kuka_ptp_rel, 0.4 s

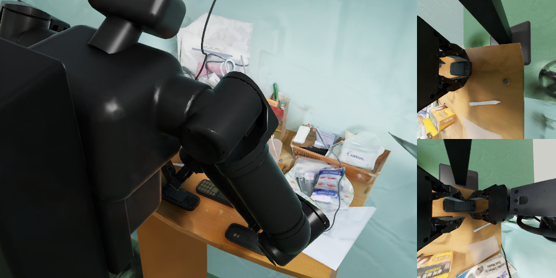R joints -15 -30 64 -138 44 75 73, 222 20 61, 0 44 -90, 100 -1 0, 48. L joints -62 55 -101 -138 -135 -55 3, 209 63 16, -1 -44 -90, 100 -1 0, 49. Camera -557 -549 1035, 64 40 -65, 53 -85 0

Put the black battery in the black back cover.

R: PTP_REL {A1 2.69, A2 0.84, A3 -1.88, A4 1.40, A5 2.44, A6 -2.71, A7 1.23}
R: GRIP(47.0)
L: GRIP(35.4)
